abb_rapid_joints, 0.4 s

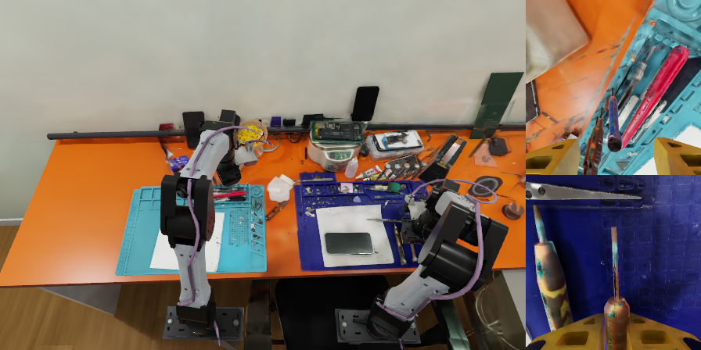R joints -32 100 55 -46 -2 -31, 237 -370 17, -1 4 -100, -1 -100 -4, 10. L joints -8 117 97 -64 -6 54, 416 192 104, 13 9 -99, -86 -48 -16, 44. Camera -114 48 937, 53 3 -84, 2 -100 -2
T_ROB_R: MoveAbsJ [-31.6,100.1,54.8,-45.8,-1.6,-30.8], vmax, fine, tool0;
T_ROB_R: g_MoveTo 9.8;
T_ROB_L: MoveAbsJ [-7.6,116.6,97.2,-63.8,-6.1,53.6], vmax, fine, tool0;
T_ROB_L: g_MoveTo 43.8;

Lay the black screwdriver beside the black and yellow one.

T_ROB_R: MoveAbsJ [-31.4,100.2,54.0,-44.7,0.0,-31.6], vmax, fine, tool0;
T_ROB_R: g_MoveTo 0.0;
T_ROB_L: MoveAbsJ [-6.6,118.4,95.8,-61.6,-5.7,53.6], vmax, fine, tool0;
T_ROB_L: g_MoveTo 44.0;
